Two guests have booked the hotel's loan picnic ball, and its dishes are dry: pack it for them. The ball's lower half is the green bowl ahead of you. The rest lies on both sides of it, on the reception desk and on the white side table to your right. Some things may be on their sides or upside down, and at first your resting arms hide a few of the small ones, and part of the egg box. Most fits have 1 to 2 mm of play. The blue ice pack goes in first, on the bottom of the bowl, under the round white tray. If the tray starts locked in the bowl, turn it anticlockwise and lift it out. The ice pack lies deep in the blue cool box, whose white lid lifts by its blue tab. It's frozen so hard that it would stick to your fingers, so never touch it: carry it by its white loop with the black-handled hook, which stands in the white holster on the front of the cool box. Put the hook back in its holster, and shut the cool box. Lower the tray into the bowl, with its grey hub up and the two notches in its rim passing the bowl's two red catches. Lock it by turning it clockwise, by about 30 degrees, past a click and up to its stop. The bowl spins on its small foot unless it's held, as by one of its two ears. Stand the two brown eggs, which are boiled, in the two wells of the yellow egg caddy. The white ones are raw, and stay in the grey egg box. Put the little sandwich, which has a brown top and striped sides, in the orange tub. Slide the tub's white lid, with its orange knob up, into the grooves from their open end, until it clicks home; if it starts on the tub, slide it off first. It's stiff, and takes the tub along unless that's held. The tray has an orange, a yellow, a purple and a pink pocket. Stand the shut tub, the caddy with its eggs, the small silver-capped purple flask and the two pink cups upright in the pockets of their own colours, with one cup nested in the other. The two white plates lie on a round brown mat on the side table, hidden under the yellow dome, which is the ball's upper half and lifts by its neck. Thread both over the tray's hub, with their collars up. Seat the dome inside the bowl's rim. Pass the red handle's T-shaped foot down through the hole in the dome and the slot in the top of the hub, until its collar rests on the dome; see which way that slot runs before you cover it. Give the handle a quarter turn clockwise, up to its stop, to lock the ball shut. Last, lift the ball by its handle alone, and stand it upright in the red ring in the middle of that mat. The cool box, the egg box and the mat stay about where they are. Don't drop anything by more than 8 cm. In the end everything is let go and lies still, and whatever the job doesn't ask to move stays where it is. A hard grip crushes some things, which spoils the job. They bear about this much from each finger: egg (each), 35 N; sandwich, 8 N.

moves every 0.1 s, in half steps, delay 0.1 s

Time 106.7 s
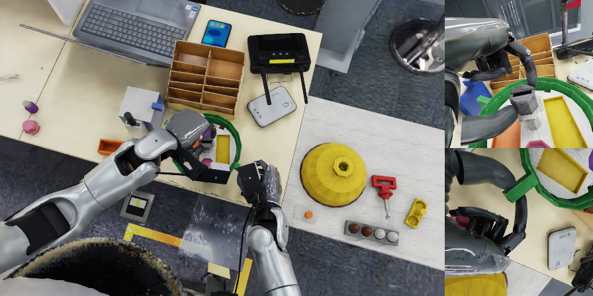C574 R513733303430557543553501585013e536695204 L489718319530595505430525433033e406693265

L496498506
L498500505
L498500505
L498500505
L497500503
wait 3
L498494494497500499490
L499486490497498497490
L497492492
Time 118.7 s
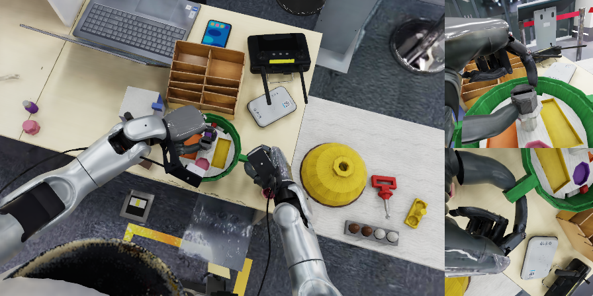C574 R516733311420556520525501597013e547692216 L487721319541591493414536464032e402689275

R506498504
R504498505
R504496505
R503498503
R503498503
R503498503
R503498501
R503498501
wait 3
R502498499500500500524
R502498499500500500524
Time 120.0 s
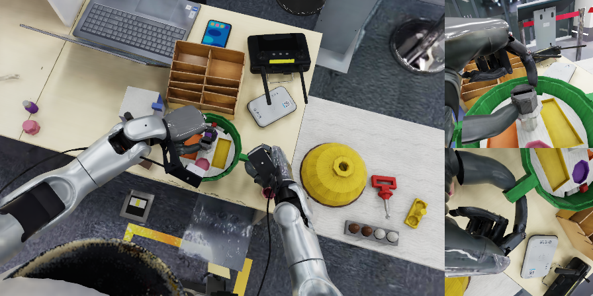C574 R517733311420557521526500597013e547692217 L487721319541591492414536464032e402688275

R502498499500500500516
R498504494497498499505
R517490488
R535478484
R546476480
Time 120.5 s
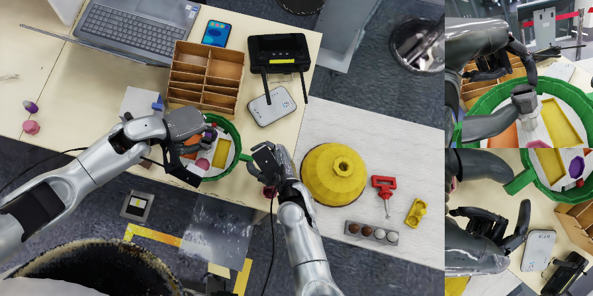C574 R521728311420556522526499596029e550692215 L487721319541591492414536465032e402688275

R546478480
R526492485
R507504491
R495508493
R495506493
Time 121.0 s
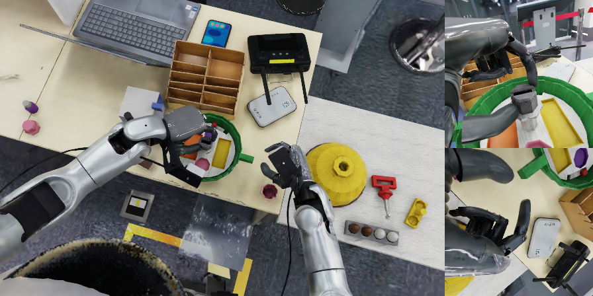C574 R527724309421557522527499596029e555692211 L487721319541591492414536465032e402688275

R495506493
R495506493
R497506497
R497504499
hold
hold
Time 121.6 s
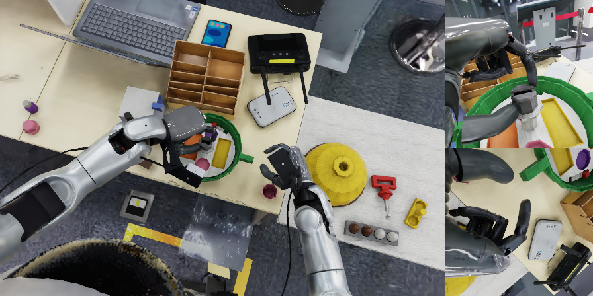C574 R527725309421557521526500597029e555692211 L487721319541591492414536465032e402688275

L499494498499502503490
L498488494499506503490
L498488488500516500490
L500490483501526496490
L501490485502528495490
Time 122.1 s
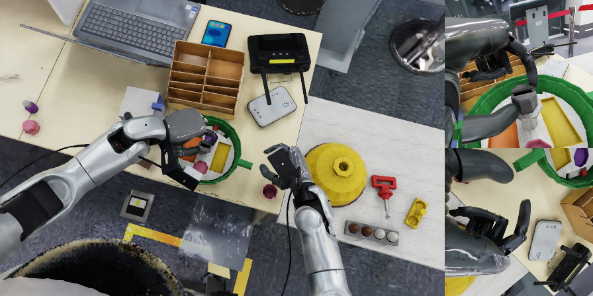C574 R527725309420557521526500597029e555692211 L487721316539591487410534472032e401688276

L502490487503528497490
L502490487501528496490
L502490487501528496490e502474535
L505490484502528495490e502470537
L499488492503528497490
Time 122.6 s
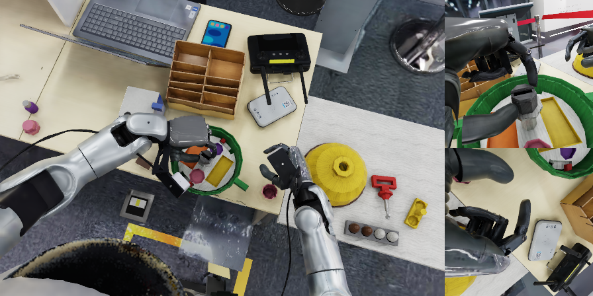C574 R527725309420557521526500597029e555692211 L487721309536590476407537499032e402683282

L499496498504518499490
L503502503504508499490
L503502503
hold
hold
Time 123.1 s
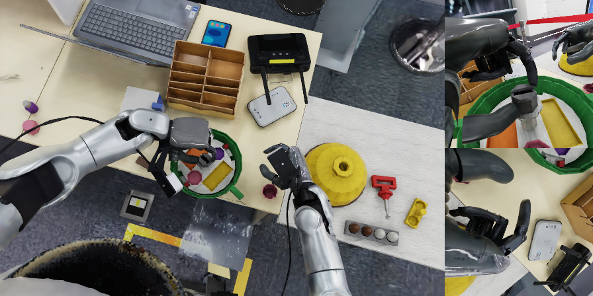C574 R527725309420557521526500597029e555692211 L487721308534590473408537508032e404679287

hold
R502502493501494489527 L501500502500500500520
R502506487504490480527 L501500502500500500520
R507508477507484464515 L501498502502500499516
R509512470506478451500 L502490506
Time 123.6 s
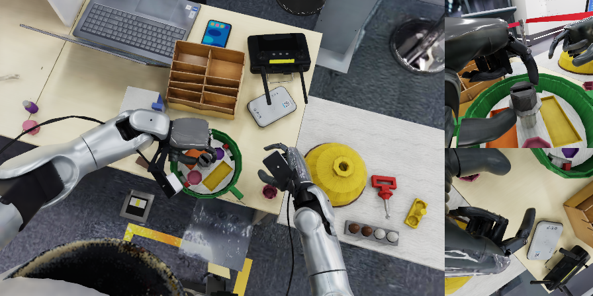C574 R526726306428568517518494598053e558691210 L486722308533590473407536508043e403679287

R511516464506474445500 L494472508e481482519
R511516464507474447500 L489458512e471476525
R511514464507474447500 L478452522503498501500
R511514464507476447500 L474458517503496501500
R512512466507476447500 L462474511505490502500
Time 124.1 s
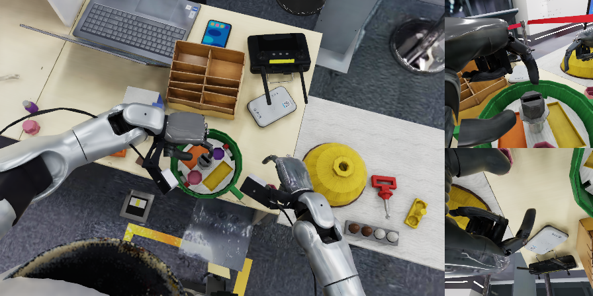C574 R528731297466594509489486598053e567688207 L483715310533591474407536507044e395676290

R512512466506474445500 L449490507506484506500
R510512467509474446500 L420504500506476513500
R510512467509474446500 L398510497508468516500
R509512465507474447500 L380514497509464520500
R508510468508474449500 L373516495510462522500
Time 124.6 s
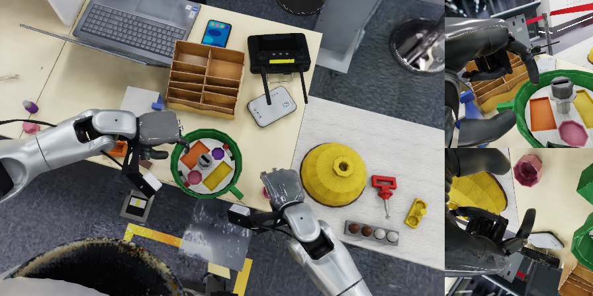C574 R530735288513598513460493591053e574685206 L464715311527596488404525487044e375675286

R506508475505482460500 L373516493510462522500
R505506484503488472500 L374516491509464520500
R502502493502492487500e515488514 L377516492509464520500
Re515488514 L377518492508462523500
R506496504 L379520498508462523500
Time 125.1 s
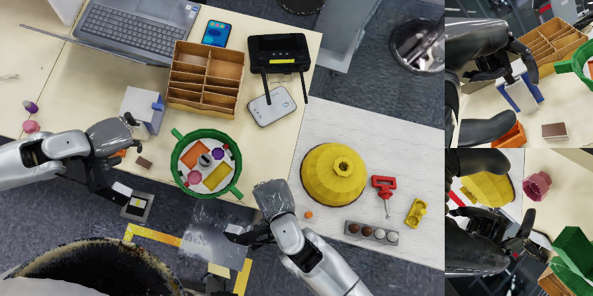C574 R530737284532593518450501586053e577683208 L436718310512599503410512459044e353669276

R504498501 L379520504510462522500
L383522515509462520500
L388526524509462520500
L392530535509462520500
L395532540509462520500
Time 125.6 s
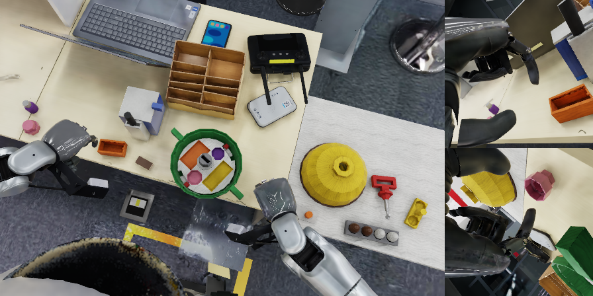C574 R531736284532593518450500586053e578682208 L404724316487598514430501429044e340661266

L399532543509462520500e493506479
Re507494508 L401532545509462520500e499516479
Re507494508 L403542531505464520500
R501498504 L406538535507464519500
L408532545510462518500
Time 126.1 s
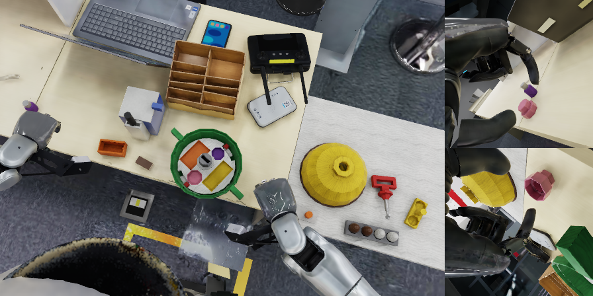C574 R531736284532593519450500586053e579682209 L380731327465593514455497411044e340662263

L412532545512464515500e524542490
L437526532508472510500e523544488
L460532507500480506500
L488518502501492502500
L501506504
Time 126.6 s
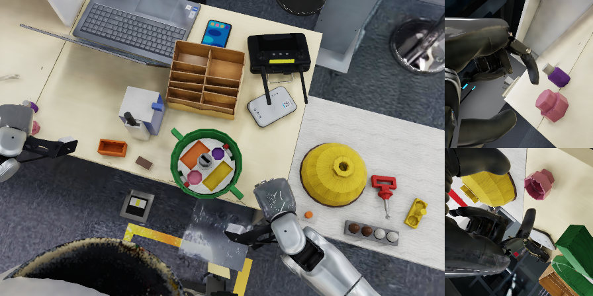C574 R530736284532593519450500586053e579682209 L361737335450586510479500402044e343669262

L508500504
L507500502
L507500502
L507500502
L507500502
L504500501
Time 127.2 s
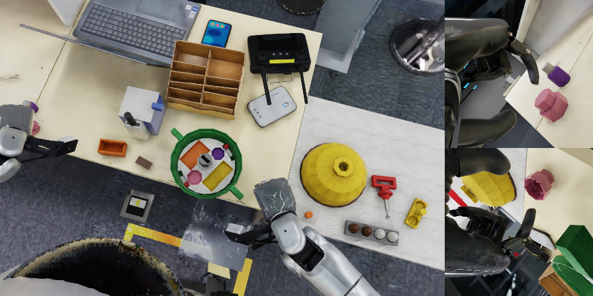C574 R531736284532593519450500586053e578682210 L361737336451586511479500402044e344669262

hold
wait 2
R501512515
R499526528502496499500
R498530530502494499500
R500532525
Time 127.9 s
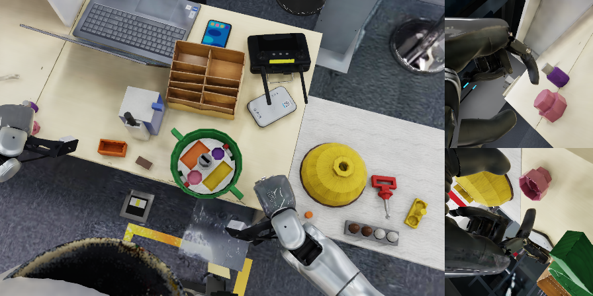C574 R531741288532593520448500585053e577682212 L361737336451586511479500402044e344669262

R504530518
R505526509e496496520
R501514504e503494516
R502502506
hold
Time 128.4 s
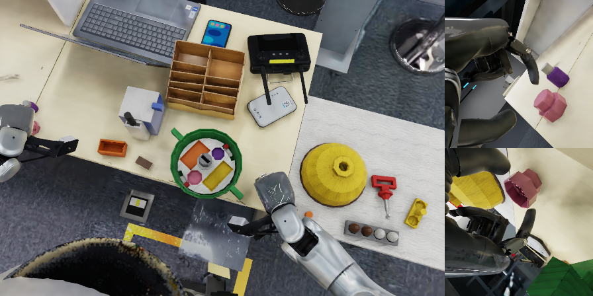C574 R532746291532593520448500585053e575682216 L361737336451586511479500402044e344669262

hold
hold
hold
R498500501501498502460
R500500500500498500460
R502500499498500501464
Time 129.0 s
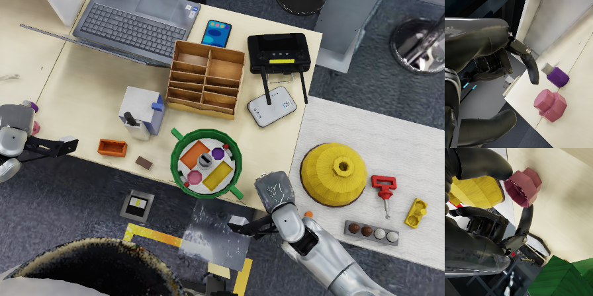C574 R532746291532593520447499585040e575682216 L361737336451586511479500402044e344669262

R502500499500500500464
R499500498500500500464
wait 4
R500478500
R500456500
R497418491502494499490
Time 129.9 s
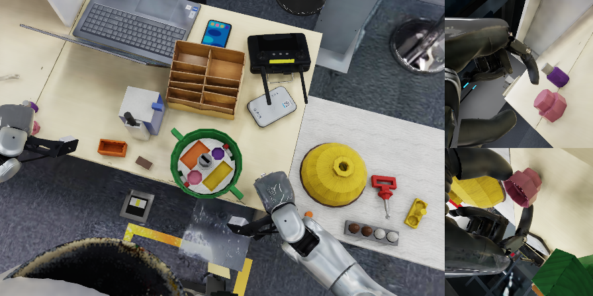C574 R532743290532593519447500585039e577681216 L361737336451586511479500402044e344669262

R493392479502488499490
R479386476502480499490
R464392474502472499490
R424424482502458499490
R397454491502450499490
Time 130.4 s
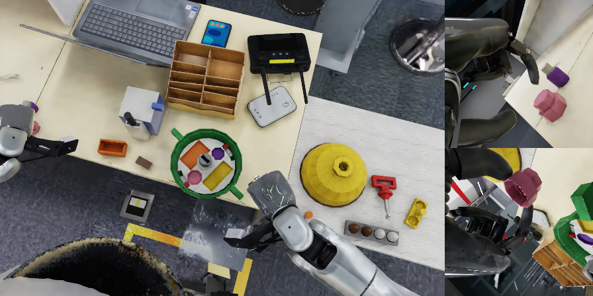C574 R522718283527593526429501571039e584675218 L361737335451586511479500402044e344669262

R379476499503446501490
R374486508503444503490
R376496526503444501490e426510579
R380498544504442501490e413504585
R403502563503452501490
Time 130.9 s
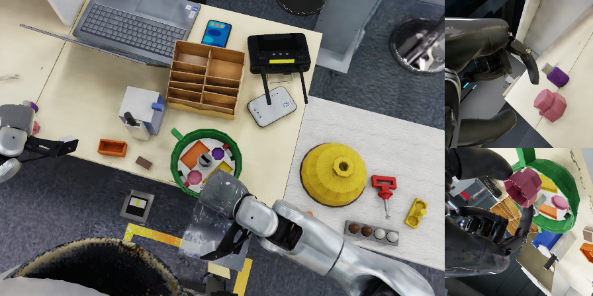C574 R495716285512593535405501532039e574675233 L361737335451586511479500402044e344669262

R430506579503462501490
R456518568503474501490
R468528549502482499490
R483540525502490499490
R491542510
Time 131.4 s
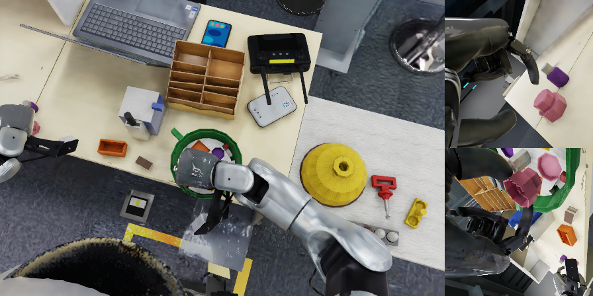C574 R482722299501593538400499505039e557672247 L361737335451586511479500402044e344669262

R497530499
R497510499
hold
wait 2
R499508503498502501490
R499516504497506503490
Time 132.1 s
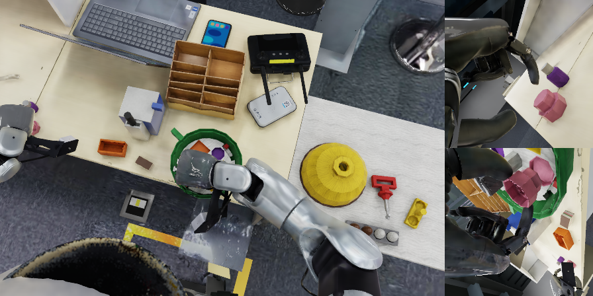C574 R481727300501593538400499505039e553673247 L361737335451586511479500402044e344669262

R499520503
R497520499
R497520499
R497520499
R497512499
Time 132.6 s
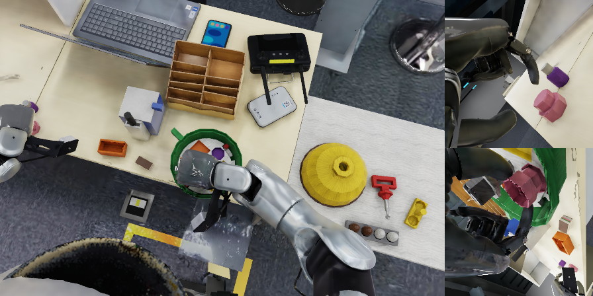C574 R481731300501593537400498507039e551674247 L361737335451587511479500402044e344669262

R497504499
hold
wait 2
R500500500500500500514 L502498499500500500496
R500498500500500500514 L502496499500502500500
R499496498500500500513
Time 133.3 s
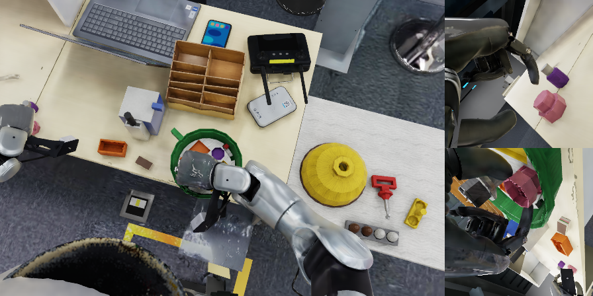C574 R481732300501593537400498507043e550675247 L362737336451587511478501402044e344670261

R501494497500500500505 Le505514484
R502474499 Le508520480
R503454501 L504512486
R503432508494510513510
R504422511485520524510 L496494506
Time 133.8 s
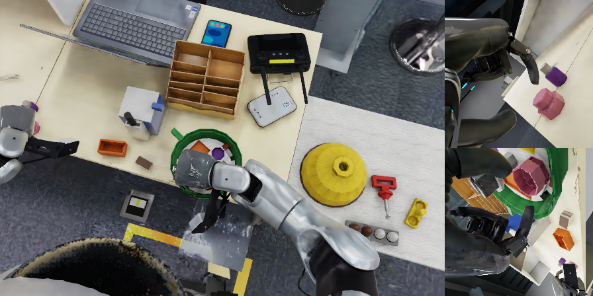C574 R480724299498594534401495510049e553675246 L362737335451587511478500402044e345672259

R505442513478528535506 L496494506e512522479
R501466510474532541500 Le515528476
R500478506472534541500 L506514485
R500476506472536541500
R500476506470534542500 L496494506
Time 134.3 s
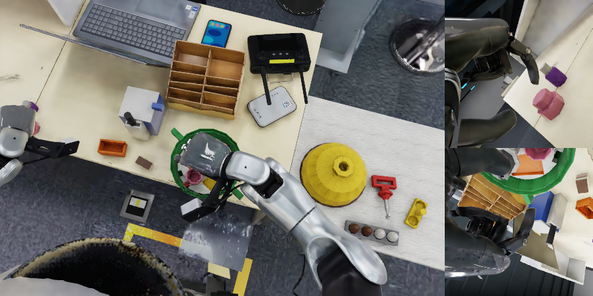C574 R480712303472594517415467542052e556678240 L362738335452587511478500403044e346675257

R500476506470534542500 L496494506e514522480
R498476507472534541500 Le517526477
R495476504473534543500 L505512490
R495474504471534544500
R495474504471534544500e479524465 L493496505
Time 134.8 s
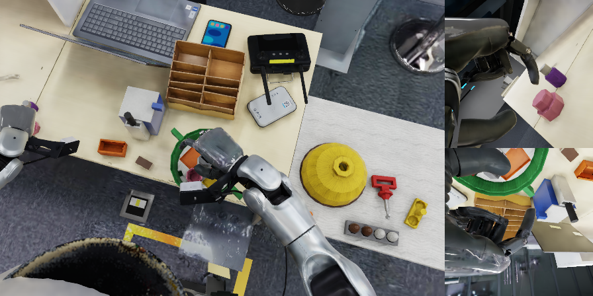C574 R480705305441580508450456574052e553685232 L363737335452587511478500403044e348678254

R495480504478526533500e483516474 L495496504e516520484
R496486501484518522500 Le519522481
R498490501494508513500 L505510490
R497496499
L495494504
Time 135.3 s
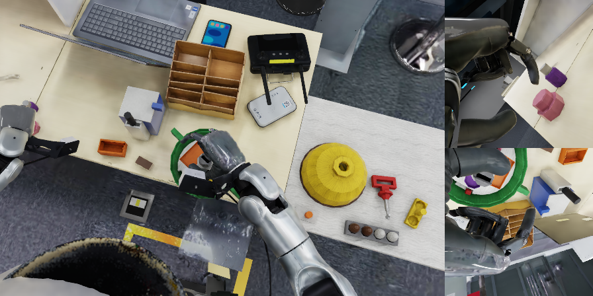C574 R480702306429570508468458585052e550688227 L362738335452587511478500402044e350679253

L495494504
hold
hold
hold
hold
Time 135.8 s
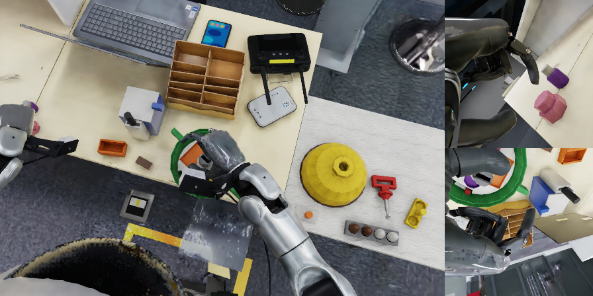C574 R479702306429569508469458585052e550688227 L362737335451587511478500402044e350680253

hold
L496512514
L493524528
L491528530
L491526529
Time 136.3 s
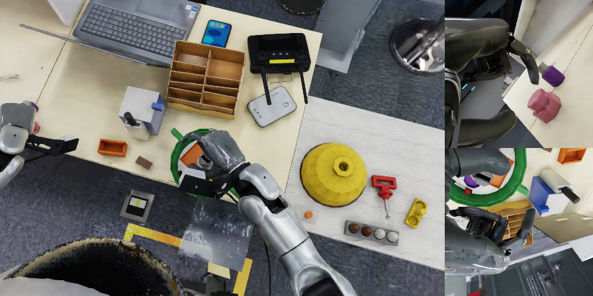C574 R480702306428569508469458585052e550688227 L360740338451586511478500403044e352681255

L488526519
L487524511
L493514505
L499504503
hold
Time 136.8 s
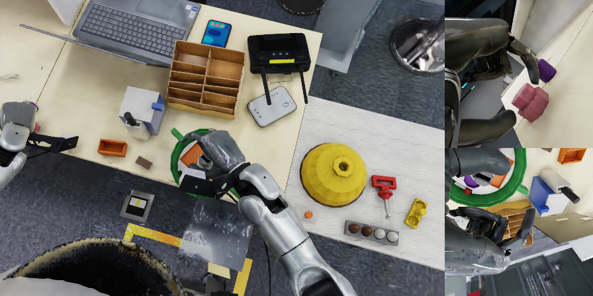C574 R480702306428569508469458585052e550688227 L358746341451587511478500402044e356683258

hold
hold
hold
L500500500498498501460
L500500500498498501460
L500500500500500500474
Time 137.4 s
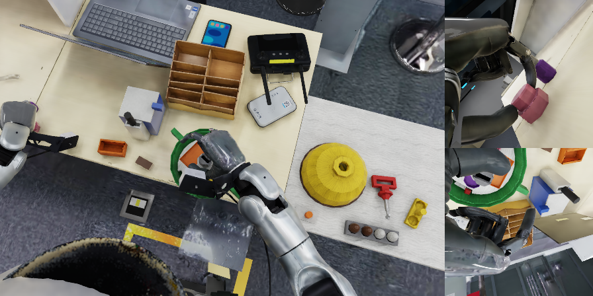C574 R480702306428569508469458585052e550688227 L358746341451586510479500402031e356683259

L500500500500500500474
L500500500500500500474
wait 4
L500488500
L500476500
L496466501
